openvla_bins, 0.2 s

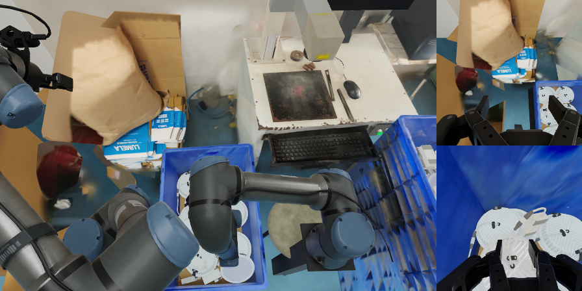R -94 235 1338, -12 -23 97, 99 -15 9, 42. L -462 -161 754, -3 2 100, 100 -3 3, 87. Camera 1007, 0 -49 -87

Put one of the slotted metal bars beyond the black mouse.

146 108 103 122 129 128 121 128 128 128 128 128 128 253
